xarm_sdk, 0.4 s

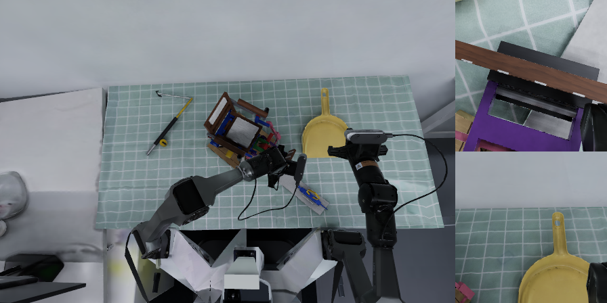R 289 -300 301, 87 1 -50, 1 -100 0, 0. L 244 -124 71, 13 -17 -98, -95 27 -17, 0. Camera 0 -11 1062, 30 6 -95, 1 -100 -6
right.set_servo_cartesian([288.8, -300.5, 301.0, -179.7, -60.2, 0.1])
right.set_gripper_position(0)
left.set_servo_cartesian([244.3, -124.4, 71.4, -170.0, -7.1, -107.3])
left.set_gripper_position(0)

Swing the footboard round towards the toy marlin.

right.set_servo_cartesian([288.8, -300.5, 301.1, -179.7, -60.2, 0.2])
left.set_servo_cartesian([264.3, -157.4, 72.0, -169.1, -10.3, -106.6])
